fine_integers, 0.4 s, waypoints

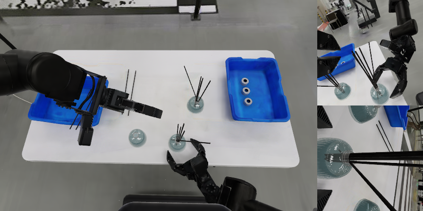R 330 -51 21, 79 43 -43, 48 -88 0, 103. L 355 28 315, -4 -81 -59, 39 53 -76, 11. Camera 151 -1 856, 39 4 -92, 3 -100 -3
33039,-5122,2101,-23765,-6059,-15011,10320,35523,2839,31506,5546,26152,-13495,1132

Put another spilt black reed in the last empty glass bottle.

25658,-6369,6391,-23552,-6115,-15047,10320,37483,5821,29564,-4190,26942,-15558,1194
